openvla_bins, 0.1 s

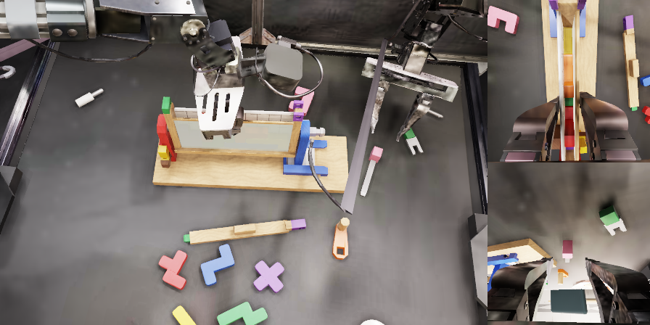R 249 -55 743, -23 87 44, 93 32 -15, 39. L -17 -63 657, 17 44 88, -6 90 -43, 19. Camera 699, -1 -43 -90

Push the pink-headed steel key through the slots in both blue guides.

128 129 128 128 128 128 135 128 128 128 128 128 128 0
